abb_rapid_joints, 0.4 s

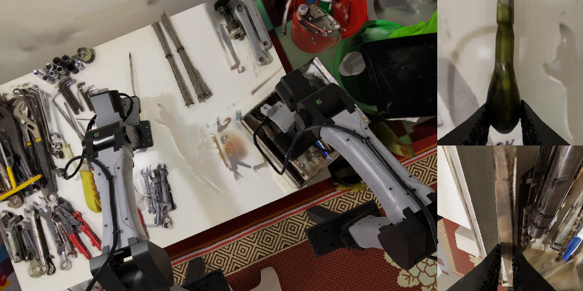R joints 8 101 79 -79 -15 -11, 266 -149 99, -22 23 -95, 25 -93 -28, 14. L joints -5 127 102 -57 2 9, 458 181 36, 13 -5 -99, -26 -97 1, 32. Camera 295 22 874, 6 -3 -100, -40 -92 0
T_ROB_R: MoveAbsJ [7.6,101.3,78.8,-78.5,-14.8,-10.8], vmax, fine, tool0;
T_ROB_R: g_MoveTo 14.4;
T_ROB_L: MoveAbsJ [-5.5,127.1,102.5,-57.2,2.1,8.9], vmax, fine, tool0;
T_ROB_L: g_MoveTo 32.5;

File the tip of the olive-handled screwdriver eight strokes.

T_ROB_R: MoveAbsJ [8.0,101.7,76.0,-72.9,-15.7,-9.0], vmax, fine, tool0;
T_ROB_R: g_MoveTo 0.0;
T_ROB_L: MoveAbsJ [-5.4,126.8,102.3,-56.9,2.2,9.0], vmax, fine, tool0;
T_ROB_L: g_MoveTo 0.0;
